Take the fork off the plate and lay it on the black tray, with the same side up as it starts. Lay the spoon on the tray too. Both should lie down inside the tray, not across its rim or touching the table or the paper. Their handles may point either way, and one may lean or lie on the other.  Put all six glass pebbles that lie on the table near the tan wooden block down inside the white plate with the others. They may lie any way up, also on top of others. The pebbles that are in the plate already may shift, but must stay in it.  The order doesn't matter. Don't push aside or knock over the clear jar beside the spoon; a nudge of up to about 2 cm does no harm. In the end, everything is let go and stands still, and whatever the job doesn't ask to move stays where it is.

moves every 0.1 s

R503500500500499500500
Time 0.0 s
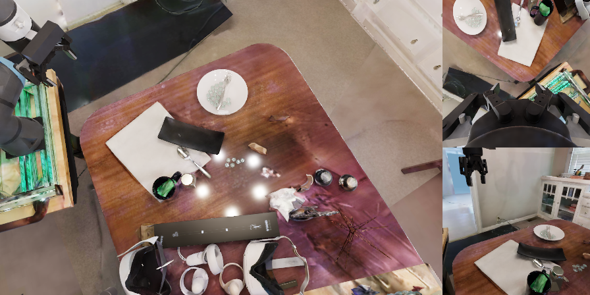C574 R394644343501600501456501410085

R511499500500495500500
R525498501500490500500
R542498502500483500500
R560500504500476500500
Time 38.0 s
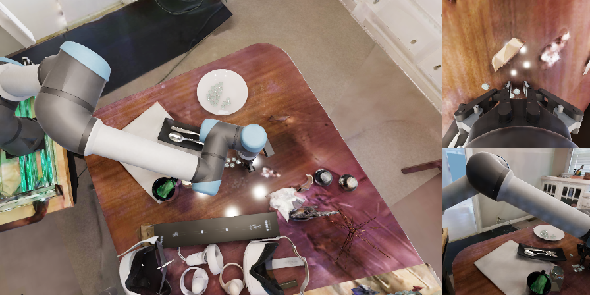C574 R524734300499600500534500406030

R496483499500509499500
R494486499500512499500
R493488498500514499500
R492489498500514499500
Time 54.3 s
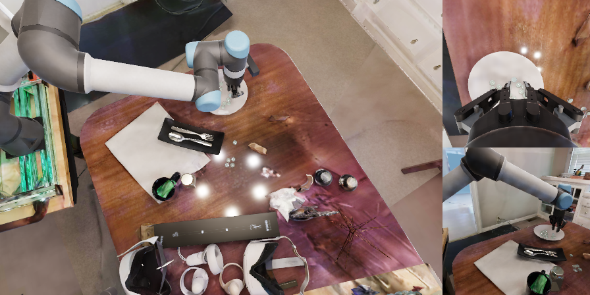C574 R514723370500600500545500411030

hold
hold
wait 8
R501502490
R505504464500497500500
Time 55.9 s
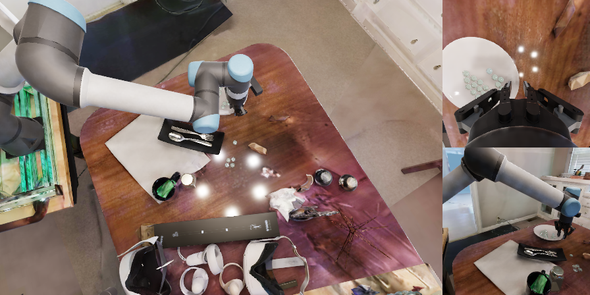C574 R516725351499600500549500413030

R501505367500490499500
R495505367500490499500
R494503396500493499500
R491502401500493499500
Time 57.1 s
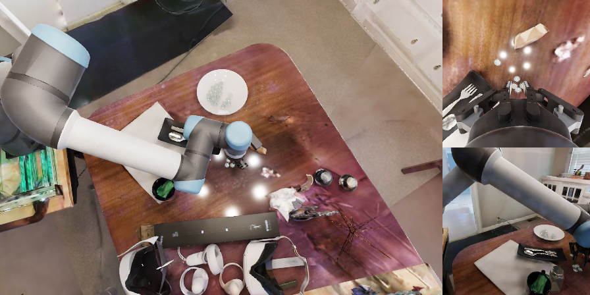C574 R513728300499600500560501420030

R501496500
R500498500
hold
hold
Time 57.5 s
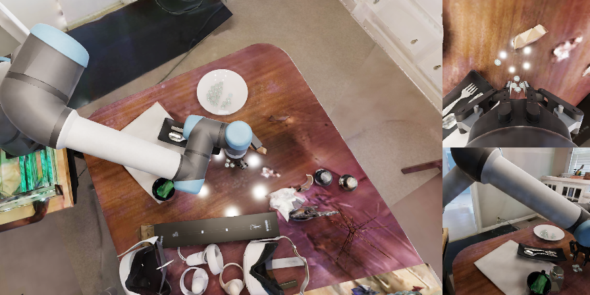C574 R513727300500600500560501420030

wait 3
R501504501
R502506502
R502508503
R503510503
R503512503
R502512503
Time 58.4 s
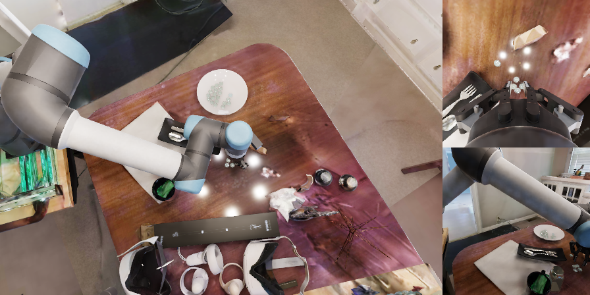C574 R514728301500600500560500420030

R502512503
R502512503
R502511503
R502510503
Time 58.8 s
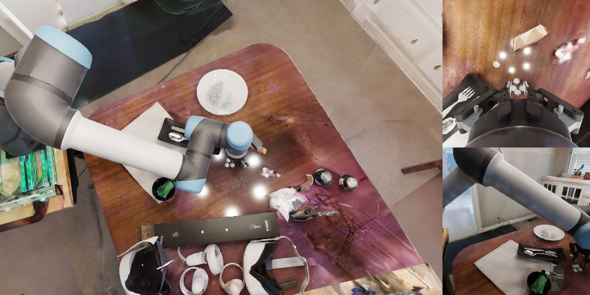C574 R514730301500600500560500420030

R502510503
R502509503
R501509503
R501509503
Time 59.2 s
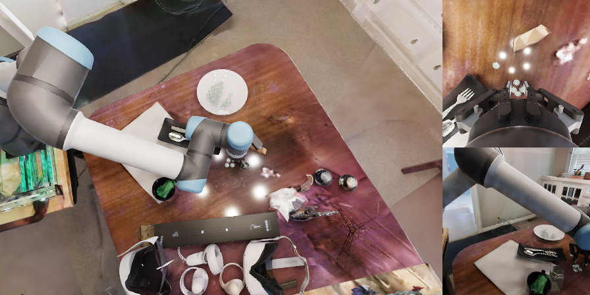C574 R515731301500600500560500420030

R501509503
R501509502
R501509502
R501509502
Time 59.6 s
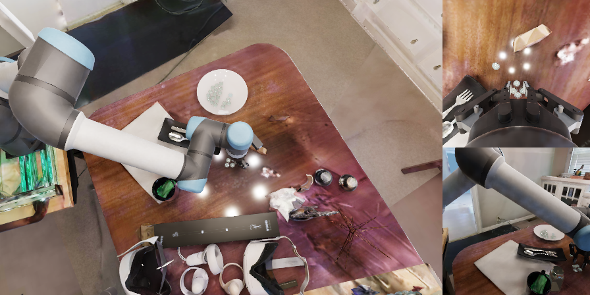C574 R515732301500600500560500420030

R502509503
R502509503
R501508503
R501507502
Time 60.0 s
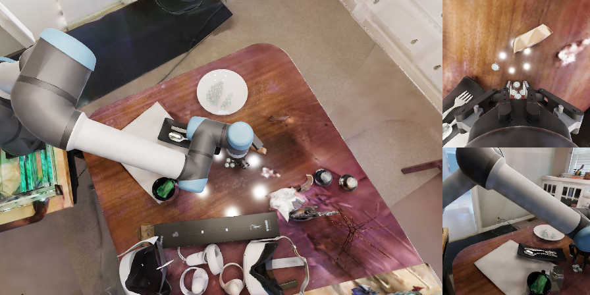C574 R515733302500600500560500420030

R501506502
R500506502
R500506502
R500505501
R500504501
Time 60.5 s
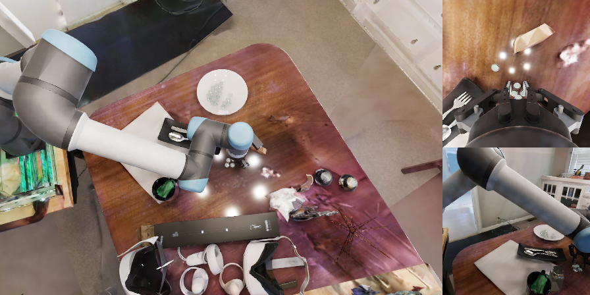C574 R515734302500600500560500420030

R500502500
hold
hold
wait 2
R500500500500500500470
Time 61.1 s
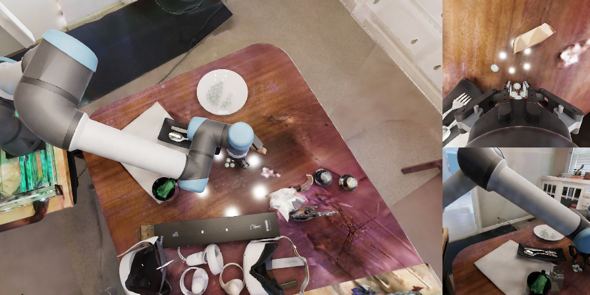C574 R515735302500600500560500420030

R500500500500500500470
R500500500500500500470
hold
R499498500500500500482
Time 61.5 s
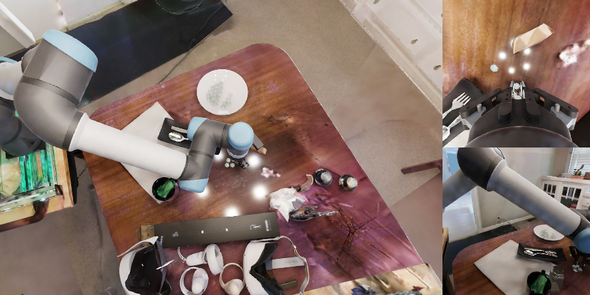C574 R516734302500600500560500420016

R499498500500500500484
R499498500500500500484
R499498500500500500484
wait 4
R499492500
R499486500
R499480500
R500475500
R500472499
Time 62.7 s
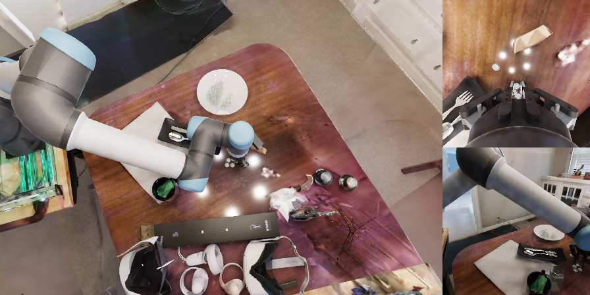C574 R515732302499600500560500420016

R501470499
R501469499
R501468499
R501474499
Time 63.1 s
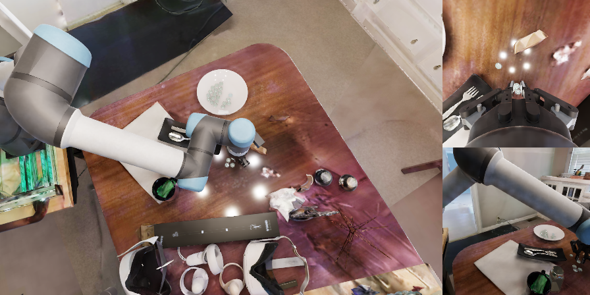C574 R515727302499600500560501420016

R501480499
R501485499
R501489499
R501491499
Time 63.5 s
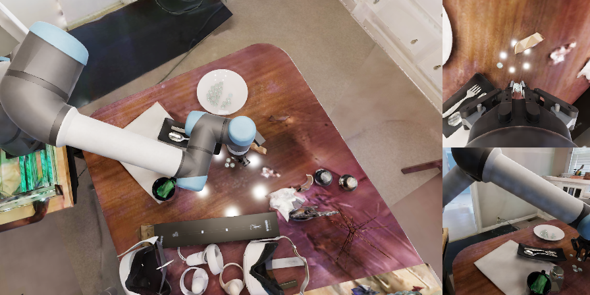C574 R515723302500600500560500420016

R501495499
R501498499
hold
hold
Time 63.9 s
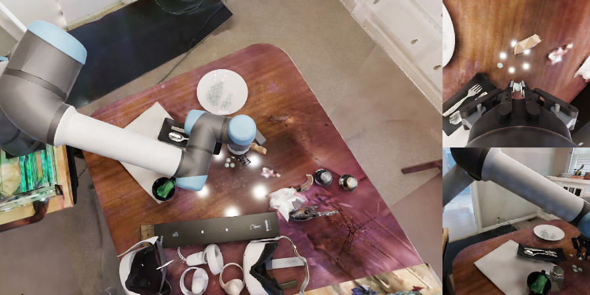C574 R516722302500600500560500420016

R500502500
R500502500
R500502500
R500502500
R500503500
R499503500
R499503500
R499502500
R499502501
R500502511
R502503540501503500490
R502503581501506500490
R500504627500510500490
R499503612500508500490
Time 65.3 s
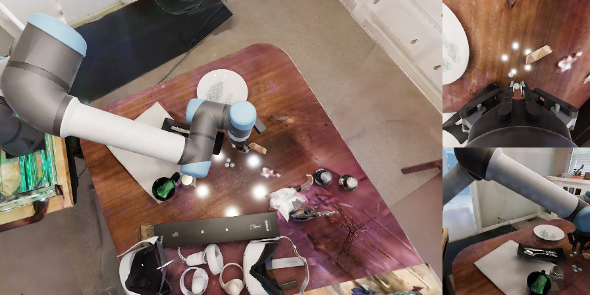C574 R516722317500600500556500417016

R492503638500510500490
R492503604500507500490
R484503625500509500490
R477504635500510500490
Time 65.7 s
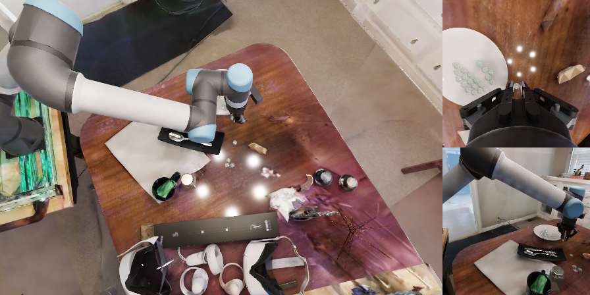C574 R515723346500600500550500413016

R479503610500508500490
R476503608500508500490
R478502586500506500490
R483502561500504500490
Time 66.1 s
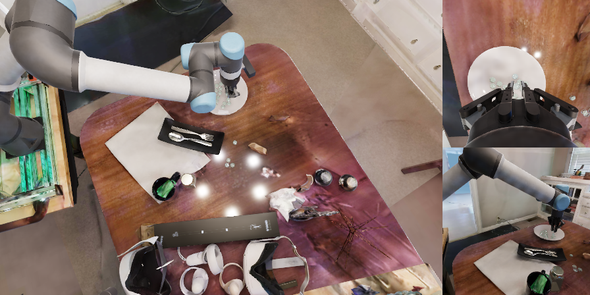C574 R510724372500600500544500410016

R489501539
R493501522
R496500511
R498500506
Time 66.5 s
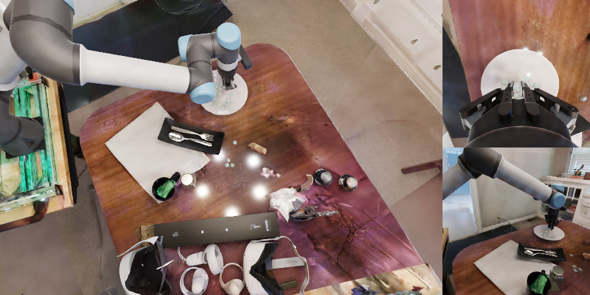C574 R508724379500600500543500410016

R499500504
R499500502
hold
hold
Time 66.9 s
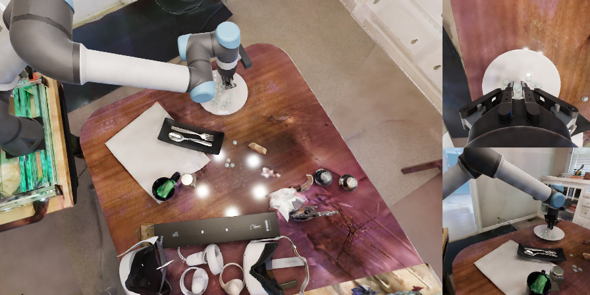C574 R508724379500600500543500410016

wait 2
R500505500
R500511500
R500516500
R500519500
R500520500
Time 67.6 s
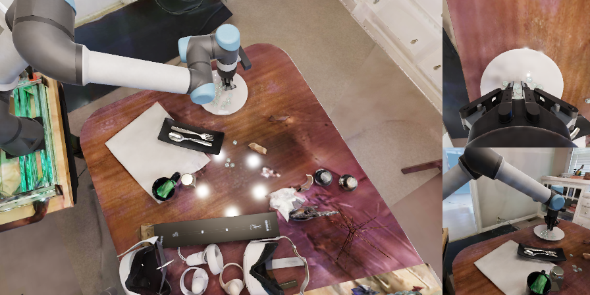C574 R508727379500600500543500410016

R500516500
R500513500
R500510500
R500507500
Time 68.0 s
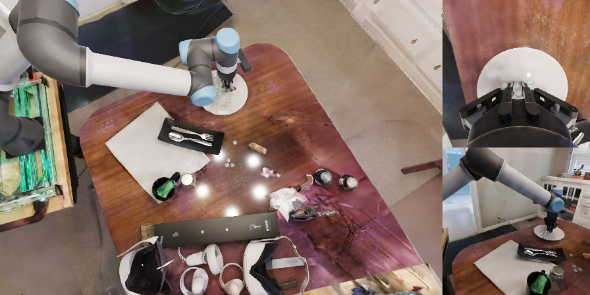C574 R508730379500600500543500410016

R500505500
R500503500500500500514
R500502500500500500514
R500501500500500500514
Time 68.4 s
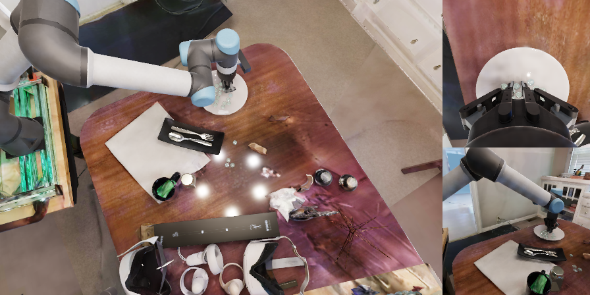C574 R508731379500600500543500410018

R500500500500500500514
R500500500500500500509
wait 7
R500495500
R500490500
R500484498
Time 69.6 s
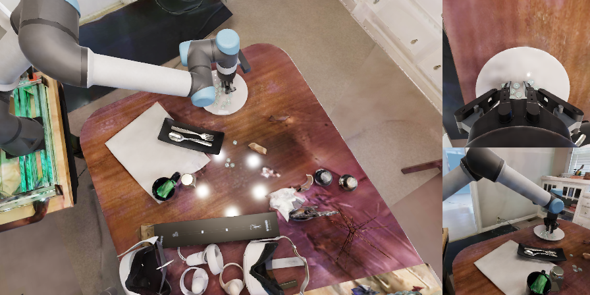C574 R507731379500600500543500410030

R501479495
R501475493
R502472491
R502474491
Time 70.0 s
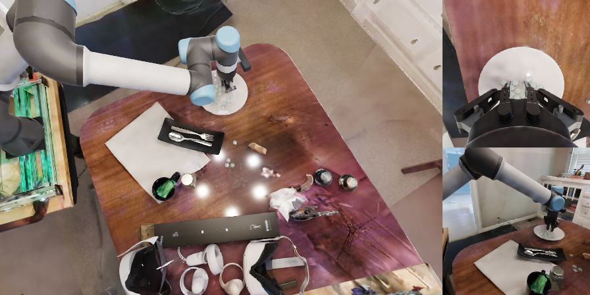C574 R507727378500600500543500410030

R502480493
R502485495
R502489497
R502492498
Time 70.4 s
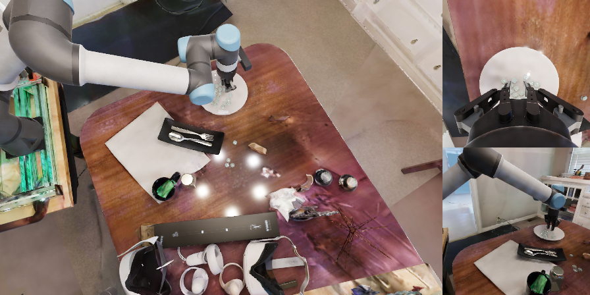C574 R507724378500600500543500410030

R502493498
R502493498
R502493498
R502495499
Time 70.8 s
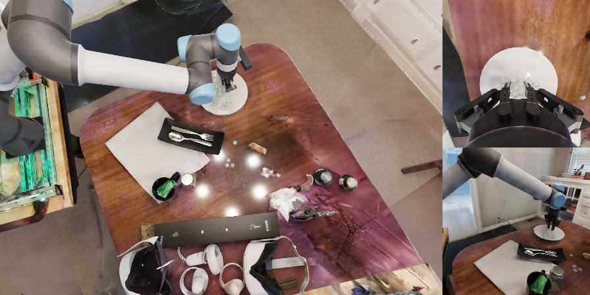C574 R507723377500600500543500410030

R501497499
hold
hold
hold
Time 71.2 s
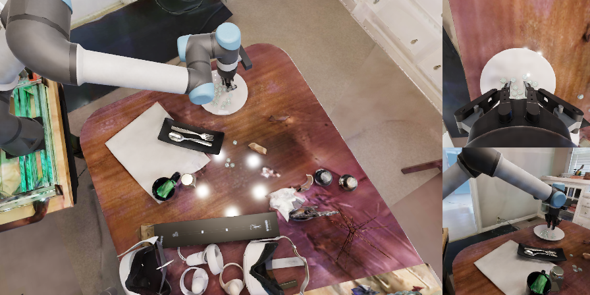C574 R508722377500600500543500410030

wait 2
R504501483500505501500
R513501437500518501500
R521501374500536501500
R519501382500533500500
R517500336500546500500
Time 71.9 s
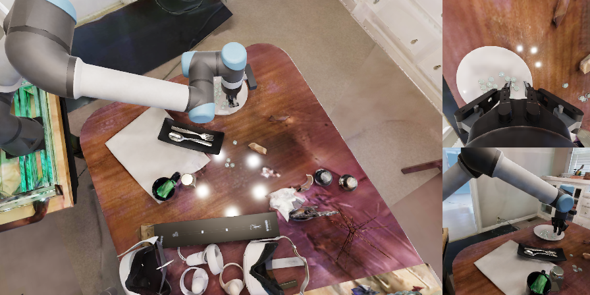C574 R512722356500600500523500403030

R510500372500535500500
R503500341500544500500
R500500379500534500500
R493499365500538500500
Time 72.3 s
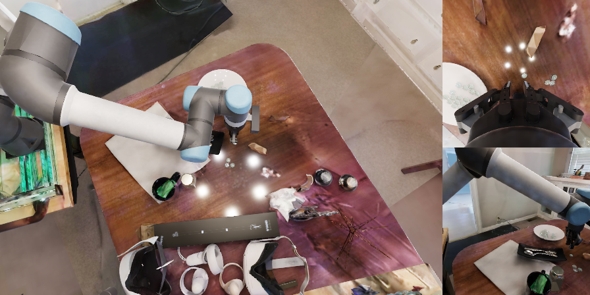C574 R514722321500600500490500400030

R490499383500533500500
R491499412500525500500
R492500442500516500500
R495500468500509500500
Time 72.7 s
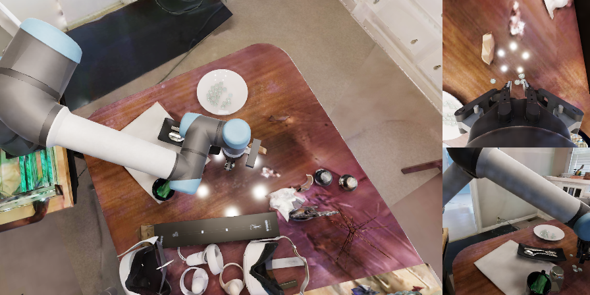C574 R512722299500600500468500405030

R497500485500504500500
R498500493
R499500497
hold
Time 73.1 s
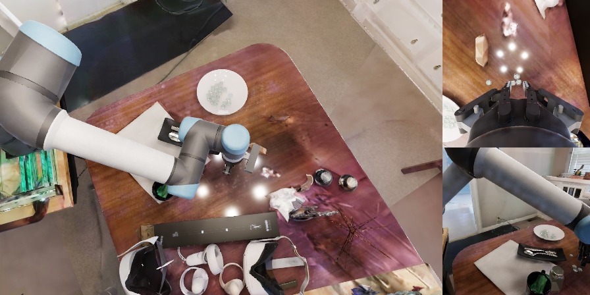C574 R511722296500600500466500406030

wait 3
R501505501
R503510501
R504514500
R504517500
R504518500
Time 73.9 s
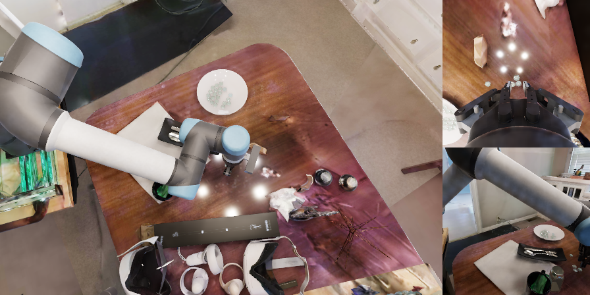C574 R512724295501600500466500406030

R504518500
R503516500
R503516500
R502515500
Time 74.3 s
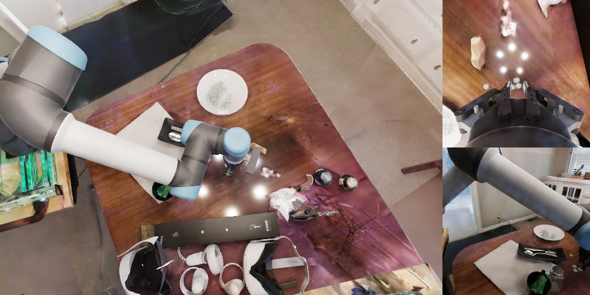C574 R513727295501600500466500406030

R502514501
R502514501
R502513501
R502512501
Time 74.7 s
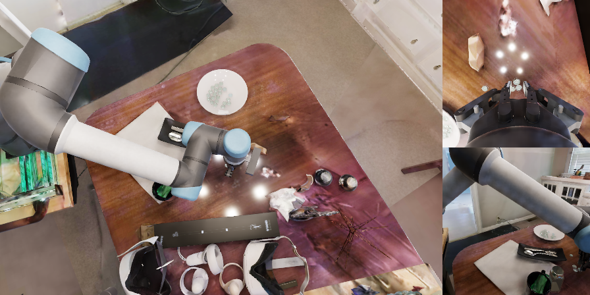C574 R513729295501600500466500406030

R502512501
R502511501
R502511501
R502510501
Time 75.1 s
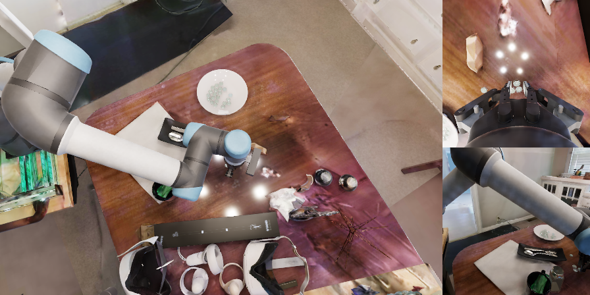C574 R514731295501600500466500406030

R501510501
R501509501
R501509501
R501509501
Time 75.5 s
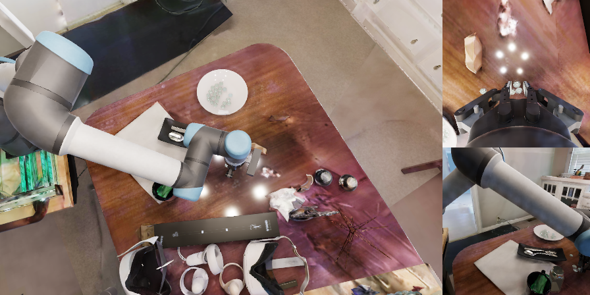C574 R514732295501600500466500406030

R501509501
R501509501
R501509501
R501509501
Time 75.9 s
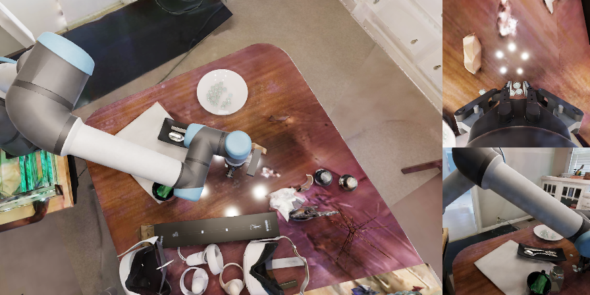C574 R514733295501600500466500406030

R501509501
R501508501
R501507501
R500506501
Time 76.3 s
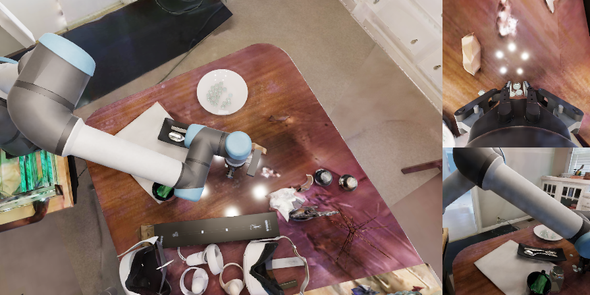C574 R514733295501600500466500406030

R500506501
R500505501
R500504501
R500502501
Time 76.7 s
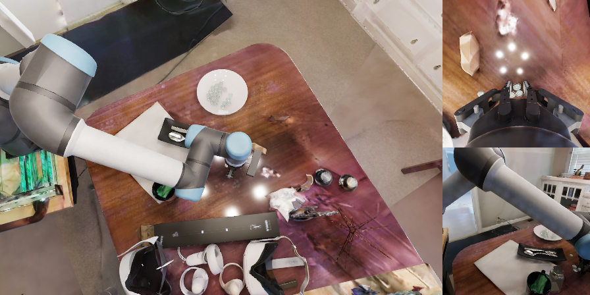C574 R514735295500600500466500406030

hold
hold
hold
R500500500500500500470
R500500500500500500470
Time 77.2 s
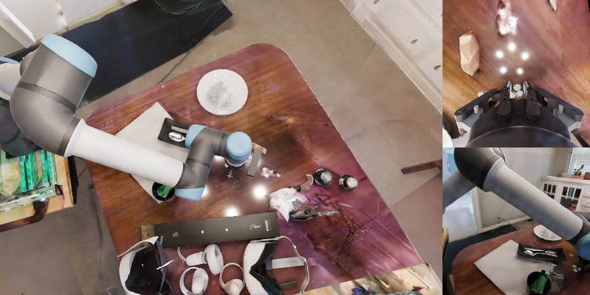C574 R514735295500600500466500406030

R500500500500500500470
hold
R498498500500500500482
R498498500500500500482
R498498500500500500482
